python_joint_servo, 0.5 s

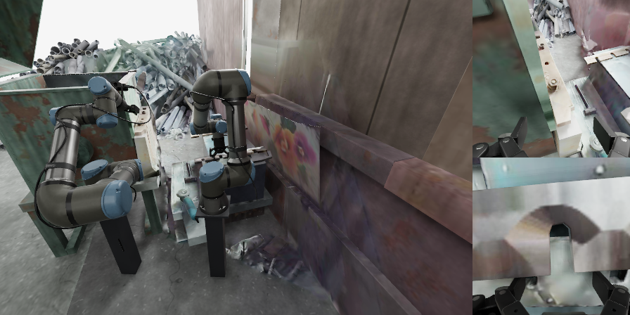R joints -70 -103 -124 -52 88 6, 443 -276 13, -12 -10 -99, 23 -97 7, 88. L joints -69 -18 -134 -66 83 13, 259 198 406, 80 15 -59, 11 -99 -10, 87. Camera -829 -426 742, 88 3 -48, 4 -100 0
right.servo_j([-1.229, -1.801, -2.168, -0.905, 1.536, 0.109])
right.gripper.move(0.088)
left.servo_j([-1.210, -0.316, -2.331, -1.146, 1.450, 0.230])
left.gripper.move(0.087)

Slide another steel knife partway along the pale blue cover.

right.servo_j([-1.229, -1.845, -2.102, -0.924, 1.546, 0.196])
